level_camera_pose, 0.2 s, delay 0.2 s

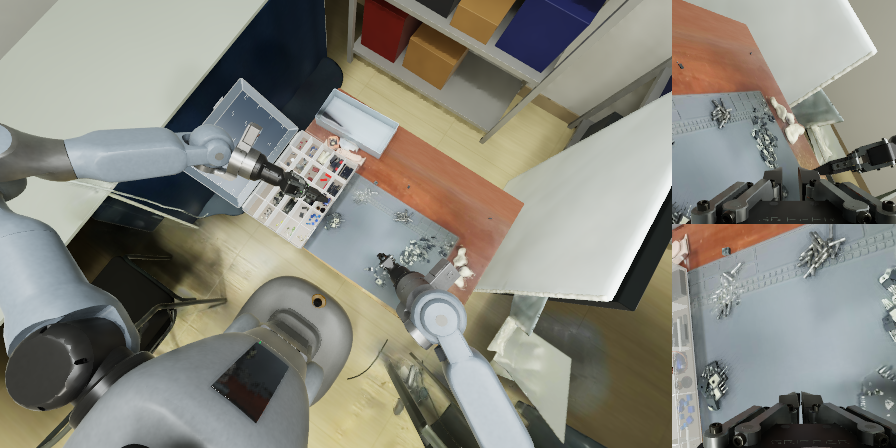R 116 783 50, -22 88 43, 65 45 -61, 4. L -38 710 192, 87 36 -34, 8 -78 -62, 13. Camera 896, -1 98 18, 100 1 0
R529696263478588543565545439004 L490677298587536466508422438013

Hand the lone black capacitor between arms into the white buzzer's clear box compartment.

R525688270464572559568564464000 L495680294587536465508421439012
